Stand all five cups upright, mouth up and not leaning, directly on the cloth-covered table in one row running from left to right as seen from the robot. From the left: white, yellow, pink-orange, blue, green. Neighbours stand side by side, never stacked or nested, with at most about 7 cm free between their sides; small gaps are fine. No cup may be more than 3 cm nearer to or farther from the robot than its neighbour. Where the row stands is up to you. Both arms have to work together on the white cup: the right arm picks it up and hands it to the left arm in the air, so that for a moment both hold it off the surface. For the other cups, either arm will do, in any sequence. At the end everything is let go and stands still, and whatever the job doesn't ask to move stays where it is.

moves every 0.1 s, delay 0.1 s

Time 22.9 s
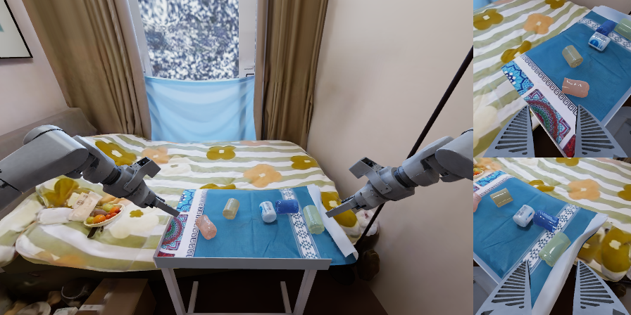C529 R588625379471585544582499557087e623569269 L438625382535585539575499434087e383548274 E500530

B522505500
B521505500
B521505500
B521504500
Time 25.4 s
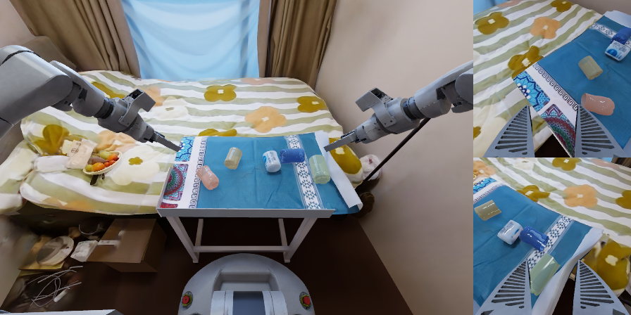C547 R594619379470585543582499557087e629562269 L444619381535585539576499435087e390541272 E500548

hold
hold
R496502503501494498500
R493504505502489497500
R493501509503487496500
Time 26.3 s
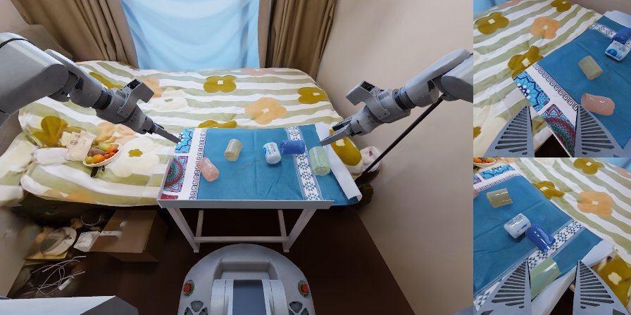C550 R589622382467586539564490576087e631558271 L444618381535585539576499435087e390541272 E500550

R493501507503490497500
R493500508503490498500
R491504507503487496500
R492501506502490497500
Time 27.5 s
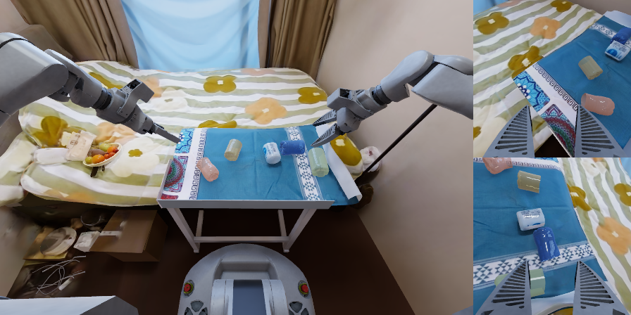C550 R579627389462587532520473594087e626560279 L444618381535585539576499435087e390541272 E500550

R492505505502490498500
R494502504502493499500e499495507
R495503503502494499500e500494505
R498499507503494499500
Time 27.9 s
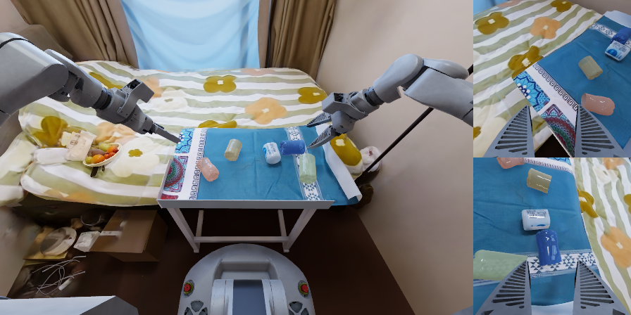C550 R576629390460587530508471595087e625560281 L444618381535585539576499435087e390541272 E500550

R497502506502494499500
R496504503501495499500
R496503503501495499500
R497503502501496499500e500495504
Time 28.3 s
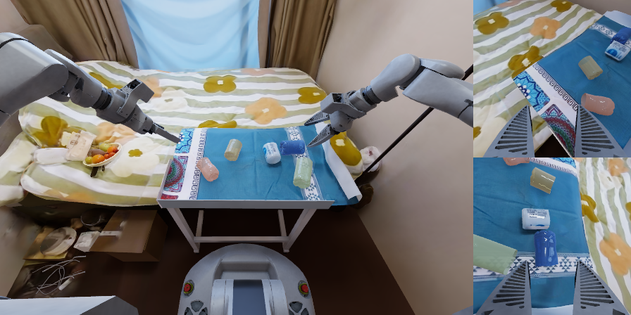C550 R575630392459587529500468595087e624559283 L444618381535585539576499435087e390541272 E500550

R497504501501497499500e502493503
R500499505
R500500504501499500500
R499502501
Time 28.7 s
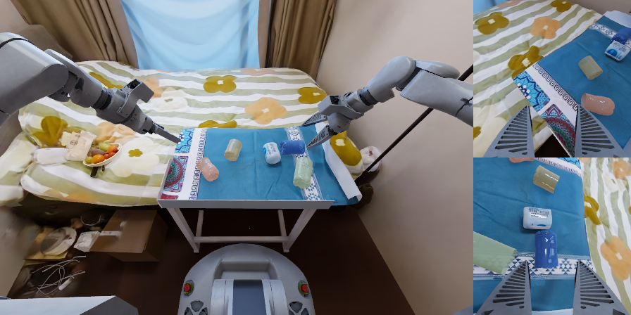C550 R574632392459587528497468595087e624558284 L444618381535585539576499435087e390541272 E500550

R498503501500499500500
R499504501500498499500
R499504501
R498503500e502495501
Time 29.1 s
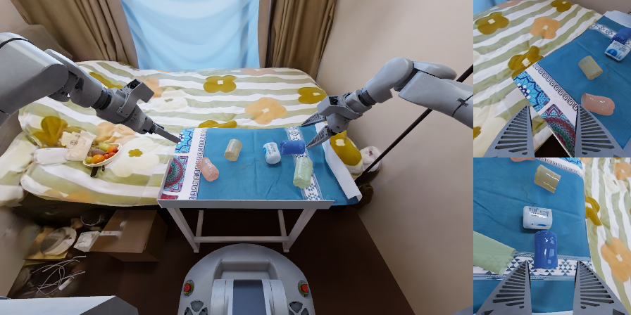C550 R574632393459587528495467594087e623558285 L444618381535585539576499435087e390541272 E500550

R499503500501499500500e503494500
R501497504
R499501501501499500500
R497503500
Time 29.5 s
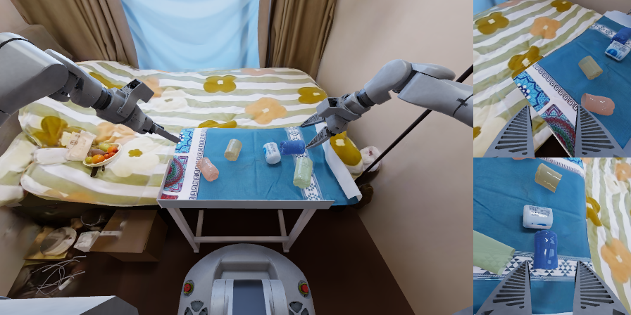C550 R573634393459587528494466594087e624557285 L444618381535585539576499435087e390541272 E500550

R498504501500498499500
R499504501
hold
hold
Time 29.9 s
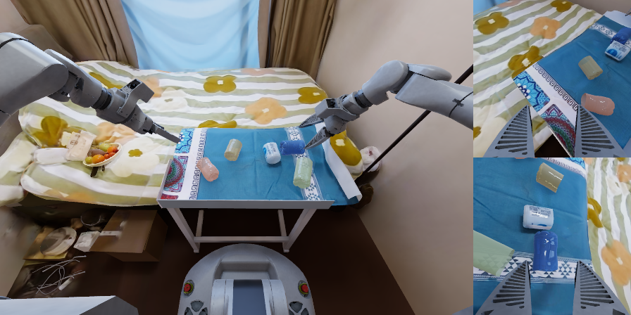C550 R573634393459587528492466594087e622558286 L444618381535585539576499435087e390541272 E500550

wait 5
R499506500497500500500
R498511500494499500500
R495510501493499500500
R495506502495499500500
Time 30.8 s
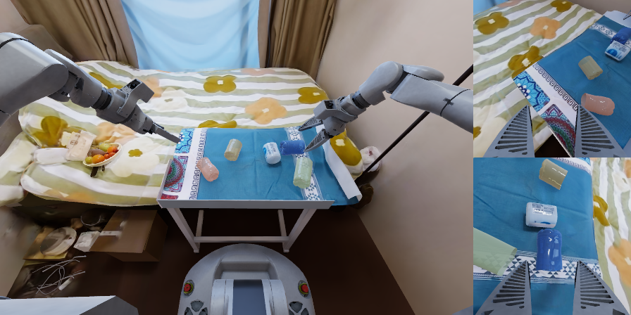C550 R573639392459589521491474596087e619559290 L444618381535585539576499435087e390541272 E500550

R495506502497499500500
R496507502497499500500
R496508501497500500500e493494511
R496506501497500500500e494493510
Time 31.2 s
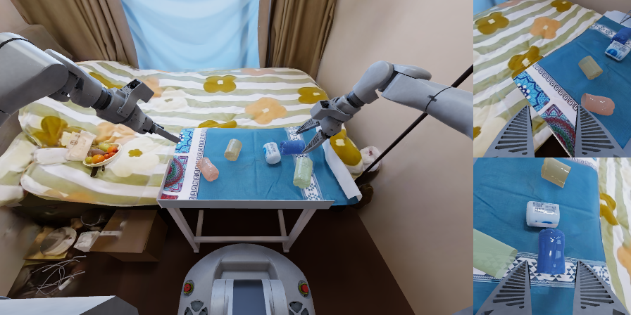C550 R571642392459590516490479597087e614559294 L444618381535585539576499435087e390541272 E500550

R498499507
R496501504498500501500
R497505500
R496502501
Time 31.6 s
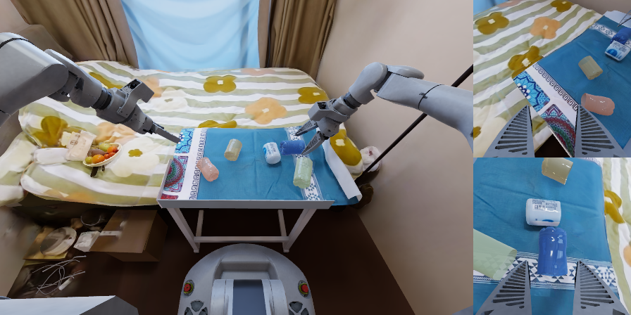C550 R571644393460591513490482598087e612558298 L444618381535585539576499435087e390541272 E500550

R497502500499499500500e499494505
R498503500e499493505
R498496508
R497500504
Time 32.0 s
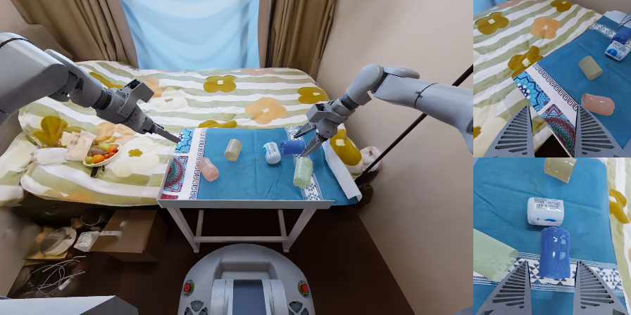C550 R571646392460591511489483598087e611557299 L444618381535585539576499435087e390541272 E500550

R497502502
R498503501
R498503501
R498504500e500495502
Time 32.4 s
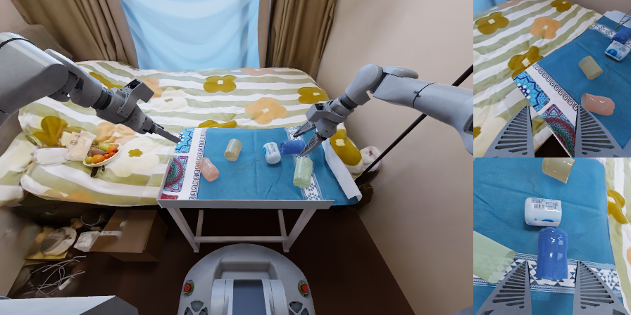C550 R570647393460591511489483598087e610556300 L444618381535585539576499435087e390541272 E500550

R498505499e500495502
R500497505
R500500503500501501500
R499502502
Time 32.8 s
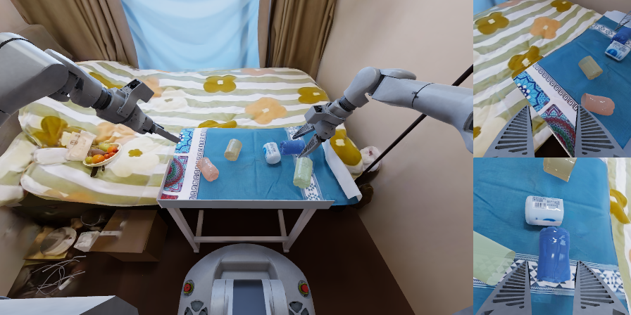C550 R570648393460591511489483598087e610556300 L444618381535585539576499435087e390541272 E500550

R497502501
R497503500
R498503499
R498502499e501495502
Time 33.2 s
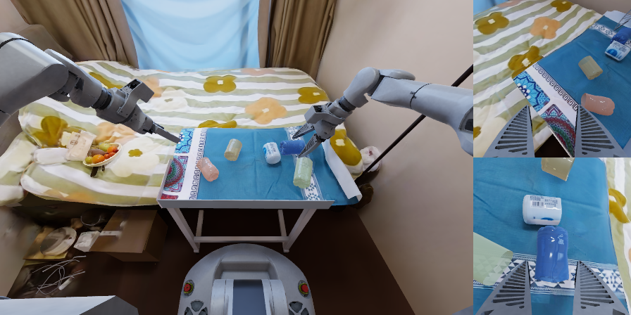C550 R570649394459591511489483598087e609556301 L444618381535585539576499435087e390541272 E500550

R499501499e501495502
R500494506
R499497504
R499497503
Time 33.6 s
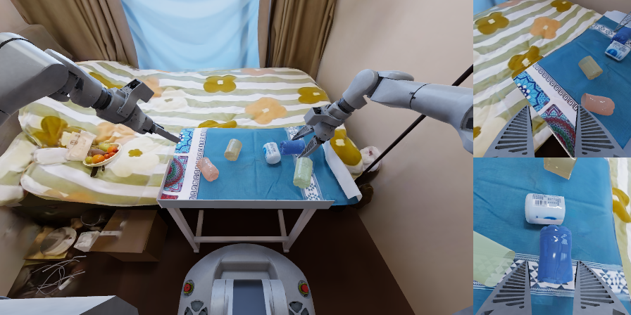C550 R570649393459591511489484598087e609555301 L444618381535585539576499435087e390541272 E500550

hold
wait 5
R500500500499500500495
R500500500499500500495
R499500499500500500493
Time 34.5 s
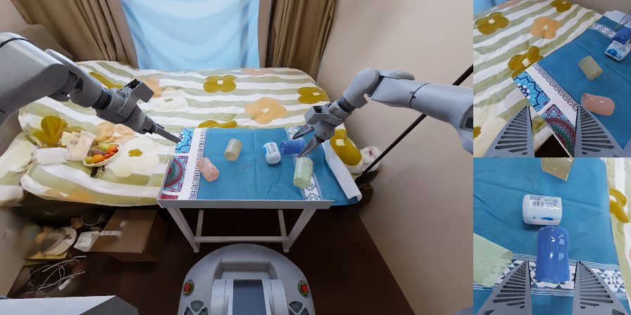C550 R569649393459591511490484598082e609555301 L444618381535585539576499435087e390541272 E500550

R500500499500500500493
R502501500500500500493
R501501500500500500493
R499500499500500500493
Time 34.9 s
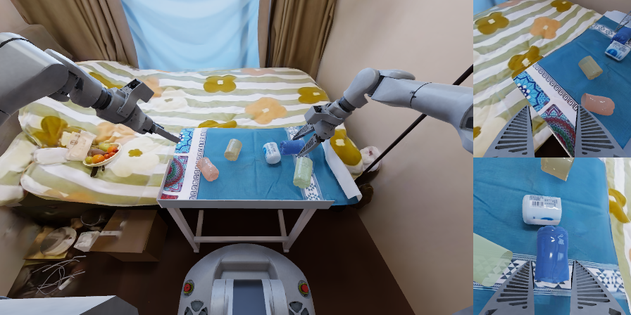C550 R570649394459590511490483598070e609555301 L444618381535585539576499435087e390541272 E500550

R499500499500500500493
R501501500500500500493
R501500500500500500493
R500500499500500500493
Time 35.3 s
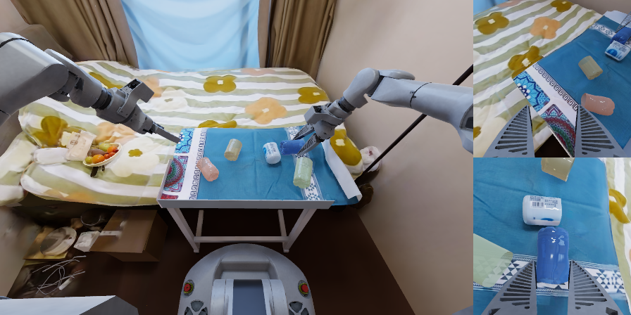C550 R569649394459590511490483598062e609555301 L444618381535585539576499435087e390541272 E500550

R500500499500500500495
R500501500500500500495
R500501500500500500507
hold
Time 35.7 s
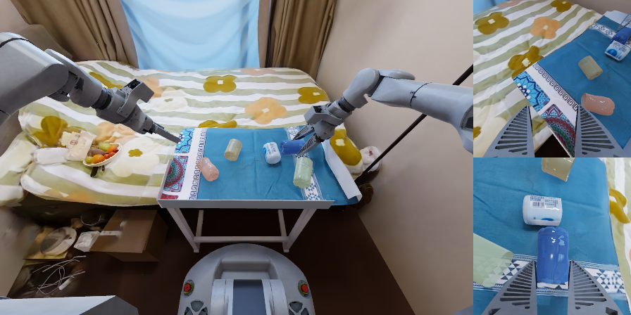C550 R569649393459590511490483598061e609555301 L444618381535585539576499435087e390541272 E500550

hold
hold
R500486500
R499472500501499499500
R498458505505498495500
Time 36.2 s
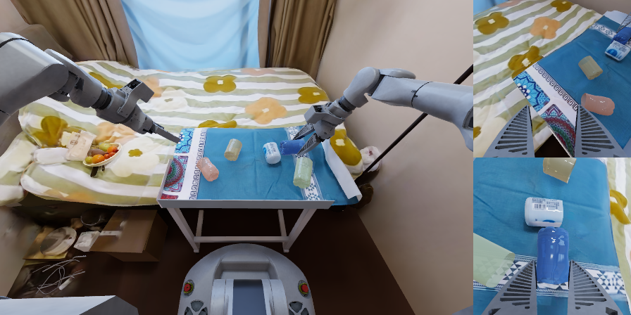C550 R569645392459591510488484598061e612553300 L444618381535585539576499435087e390541272 E500550

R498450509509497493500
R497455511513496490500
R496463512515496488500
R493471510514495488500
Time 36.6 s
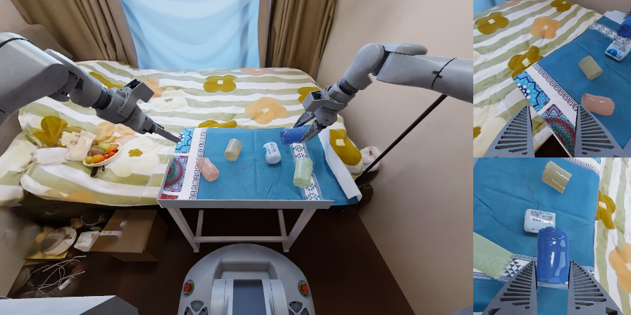C550 R567631395469593521481473594061e619546297 L444618381535585539576499435087e390541272 E500550

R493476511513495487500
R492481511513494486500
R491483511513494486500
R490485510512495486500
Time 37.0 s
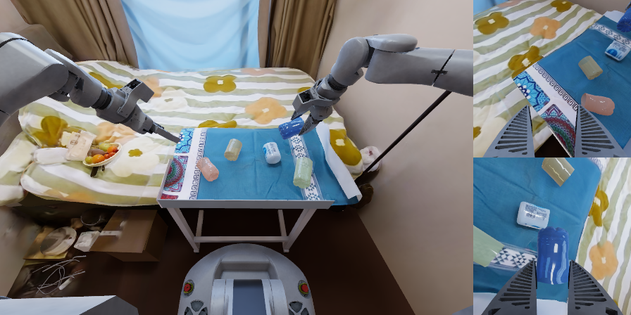C550 R565623399488592538465461585061e621542297 L444618381535585539576499435087e390541272 E500550

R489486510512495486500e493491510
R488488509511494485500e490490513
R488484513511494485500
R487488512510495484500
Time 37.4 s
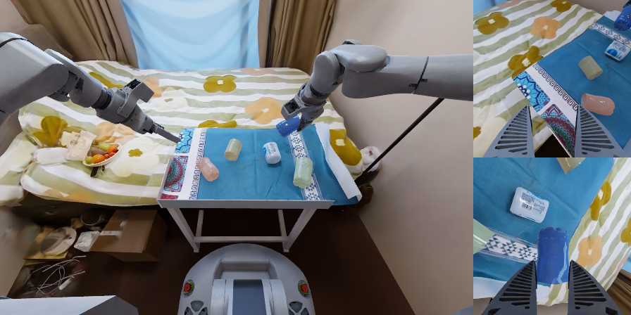C550 R562621403504586551449458575061e617540301 L444618381535585539576499435087e390541272 E500550

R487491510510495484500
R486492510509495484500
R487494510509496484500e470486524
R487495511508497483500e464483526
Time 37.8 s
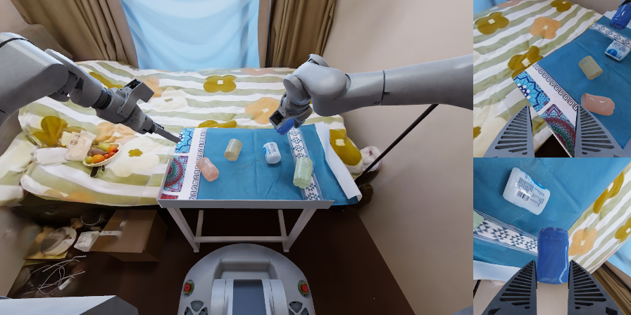C550 R559622404521577560435465567061e608538308 L444618381535585539576499435087e390541272 E500550

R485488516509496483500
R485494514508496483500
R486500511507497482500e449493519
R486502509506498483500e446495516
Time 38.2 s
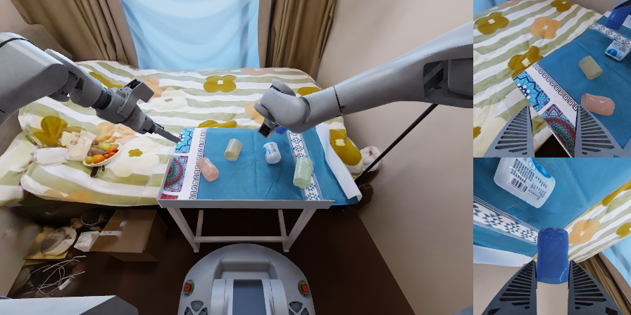C550 R557622408535565568425476562061e594536315 L444618381535585539576499435087e390541272 E500550

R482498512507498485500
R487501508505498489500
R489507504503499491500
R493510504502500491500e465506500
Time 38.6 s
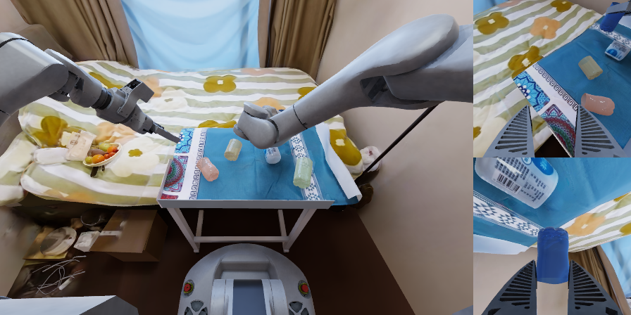C550 R553624412547550573420488559061e576538319 L444618381535585539576499435087e390541272 E500550

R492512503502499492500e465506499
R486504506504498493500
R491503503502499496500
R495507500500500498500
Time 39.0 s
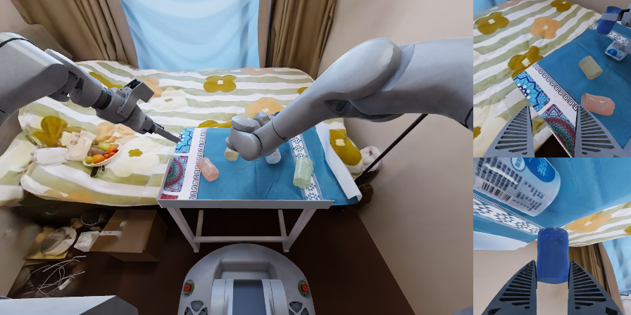C550 R551628413550544575419495558061e565542318 L444618381535585539576499435087e390541272 E500550

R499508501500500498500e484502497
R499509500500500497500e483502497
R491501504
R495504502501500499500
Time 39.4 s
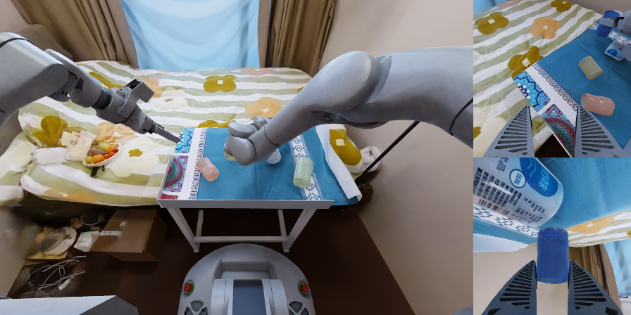C550 R551631413552542574419498558061e561544317 L444618381535585539576499435087e390541272 E500550

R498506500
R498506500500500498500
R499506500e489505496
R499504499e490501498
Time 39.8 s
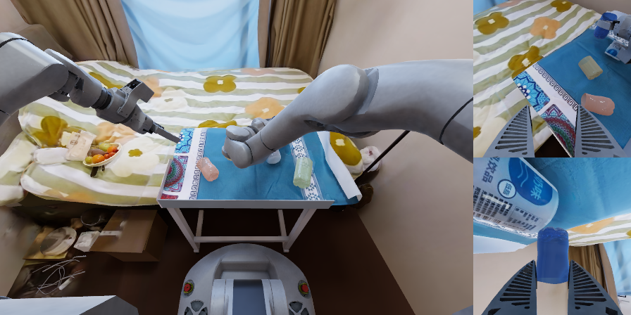C550 R551634413554541574419500559061e558547316 L444618381535585539576499435087e390541272 E500550

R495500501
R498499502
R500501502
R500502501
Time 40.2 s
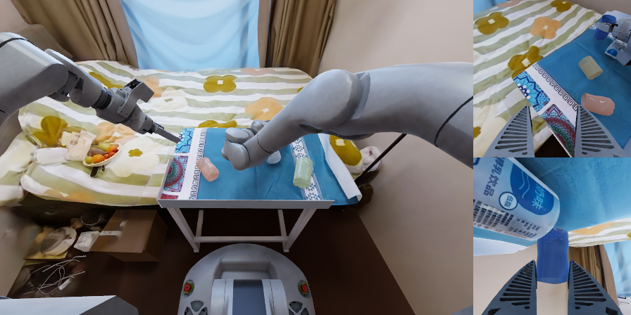C550 R550635414553540574419500558061e557548315 L444618381535585539576499435087e390541272 E500550

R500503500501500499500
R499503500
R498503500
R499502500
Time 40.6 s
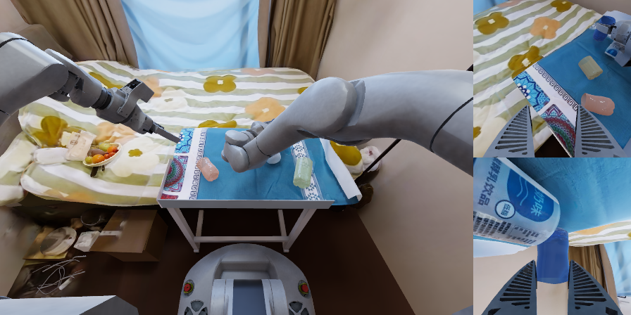C550 R550636414553540575419500558061e556550314 L444618381535585539576499435087e390541272 E500550

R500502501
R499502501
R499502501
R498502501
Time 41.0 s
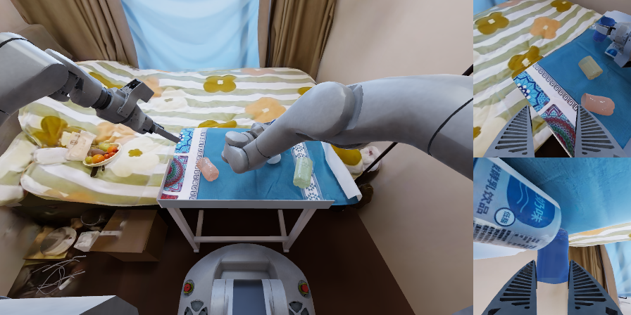C550 R551637414554540574419500559061e556552314 L444618381535585539576499435087e390541272 E500550

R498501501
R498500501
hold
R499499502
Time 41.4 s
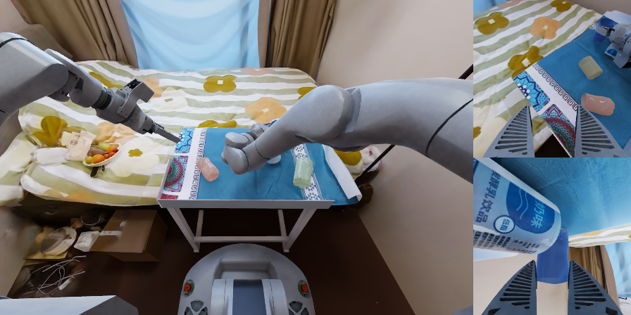C550 R550638413554540574419500559061e556552313 L444618381535585539576499435087e390541272 E500550

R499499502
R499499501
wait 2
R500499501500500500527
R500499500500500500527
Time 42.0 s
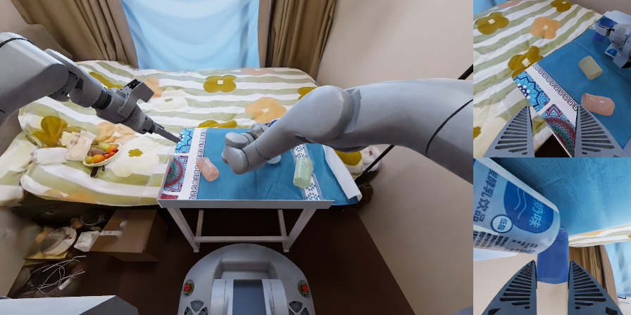C550 R550638414554540575419500558072e556553313 L444618381535585539576499435087e390541272 E500550

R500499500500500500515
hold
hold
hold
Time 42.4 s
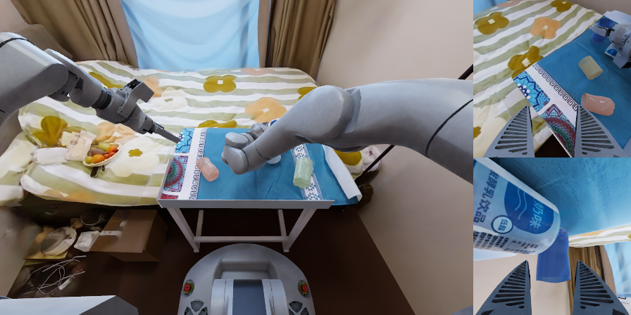C550 R550638414553540575419500558087e556552314 L444618381535585539576499435087e390540273 E500550

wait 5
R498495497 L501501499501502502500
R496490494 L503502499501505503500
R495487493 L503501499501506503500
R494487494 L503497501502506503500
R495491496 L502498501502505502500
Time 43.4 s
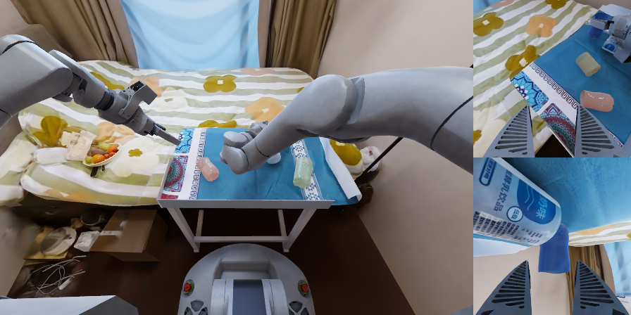C550 R549634411554539575419500558087e555548315 L445619380534586537571503429087e390539273 E500550

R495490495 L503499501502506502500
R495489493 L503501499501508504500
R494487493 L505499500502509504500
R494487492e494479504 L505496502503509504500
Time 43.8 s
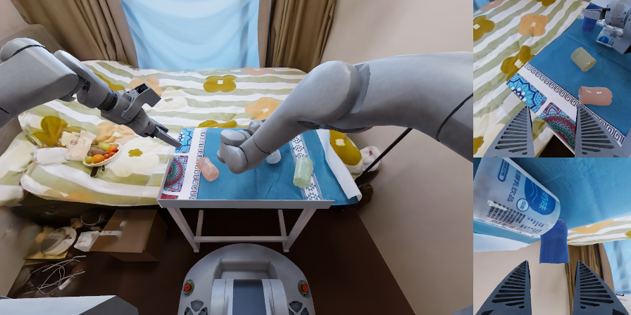C550 R548631409553539575419500558087e555544316 L447620380534587535564506424087e390537274 E500550

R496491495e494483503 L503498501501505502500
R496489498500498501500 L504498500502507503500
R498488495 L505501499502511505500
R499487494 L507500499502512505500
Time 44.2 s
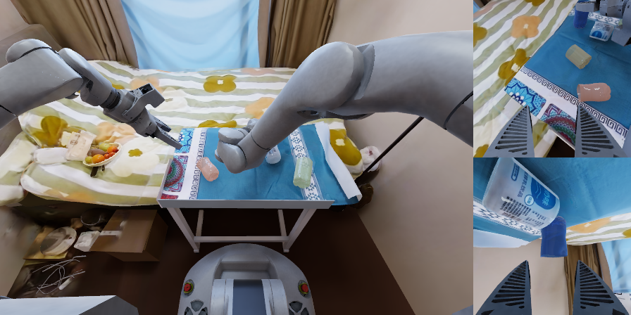C550 R546626407552540575418500557087e554536318 L449622379534588532553511416087e390535276 E500550

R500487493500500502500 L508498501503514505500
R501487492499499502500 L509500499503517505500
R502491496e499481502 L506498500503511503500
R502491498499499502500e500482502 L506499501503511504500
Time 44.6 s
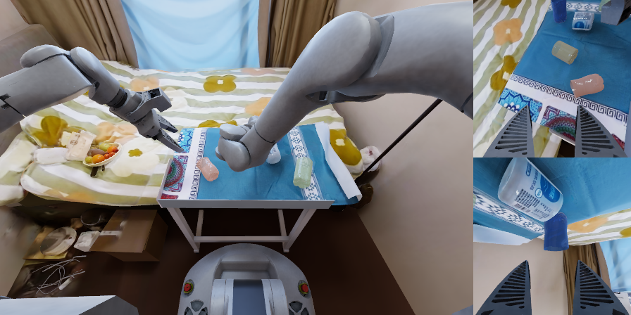C550 R546622404551542575418499557087e555529319 L452622378534589529535516408087e391533278 E500550

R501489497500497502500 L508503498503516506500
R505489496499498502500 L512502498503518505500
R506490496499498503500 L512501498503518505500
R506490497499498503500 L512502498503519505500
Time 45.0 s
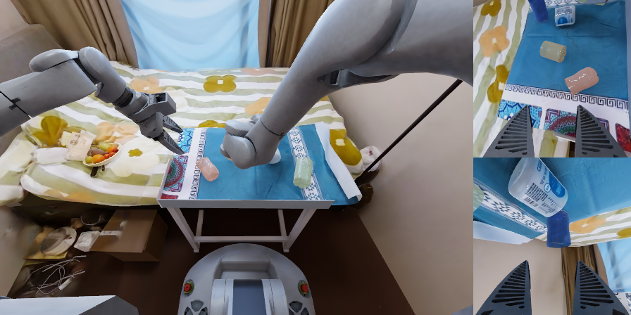C550 R548619402547545576415498553087e558522320 L455624376533591524511522403087e392533280 E500550

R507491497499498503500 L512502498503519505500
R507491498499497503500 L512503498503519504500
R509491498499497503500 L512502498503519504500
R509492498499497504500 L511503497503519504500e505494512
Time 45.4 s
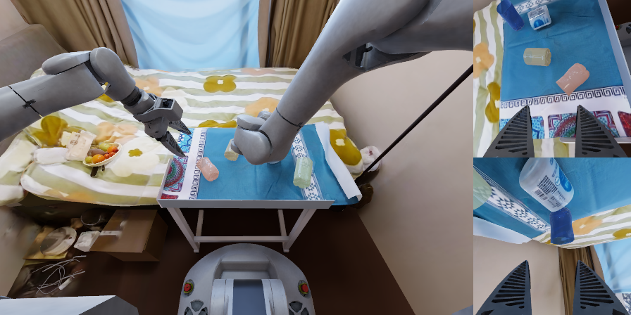C550 R551616401543547577414496550087e564517321 L459626375533593519486525404087e393534283 E500550

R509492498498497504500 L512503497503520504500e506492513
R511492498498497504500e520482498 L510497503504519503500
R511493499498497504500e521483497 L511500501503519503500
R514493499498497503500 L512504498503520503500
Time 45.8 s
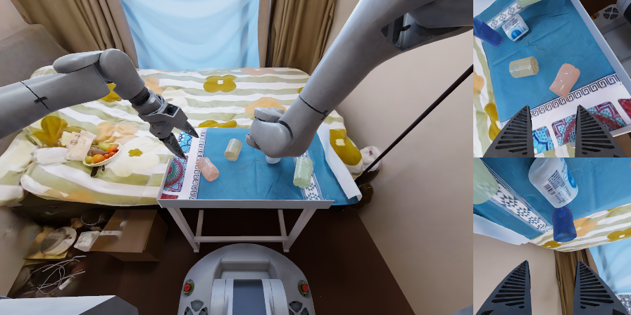C550 R554613400535552578411492545087e574509321 L463628374532594513456527414087e396532288 E500550

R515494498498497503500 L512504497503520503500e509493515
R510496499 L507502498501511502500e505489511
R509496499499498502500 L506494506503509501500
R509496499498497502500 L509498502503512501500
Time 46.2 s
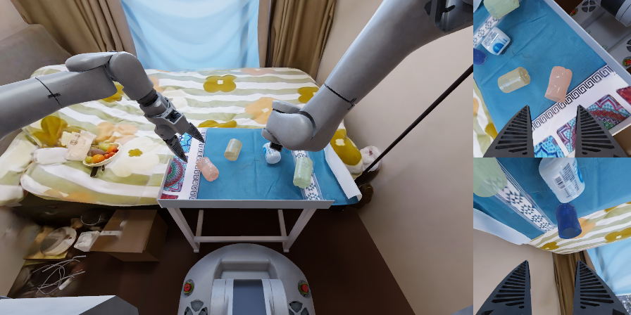C550 R558611399530555578410490542087e582505319 L466630372531595508439527425087e399531293 E500550

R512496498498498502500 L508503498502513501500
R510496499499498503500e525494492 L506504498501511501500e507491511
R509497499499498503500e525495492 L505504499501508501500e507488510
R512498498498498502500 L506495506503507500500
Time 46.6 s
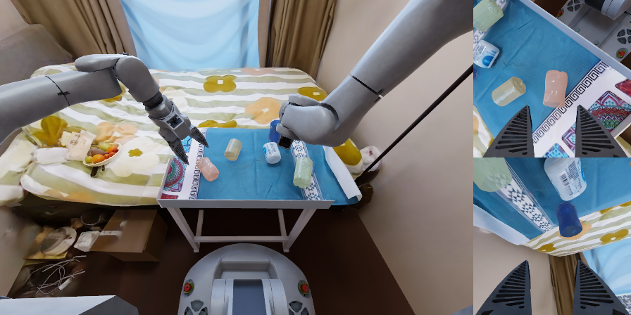C550 R561610399526557578409487539087e589502317 L468633370530595505429526435087e401530296 E500550

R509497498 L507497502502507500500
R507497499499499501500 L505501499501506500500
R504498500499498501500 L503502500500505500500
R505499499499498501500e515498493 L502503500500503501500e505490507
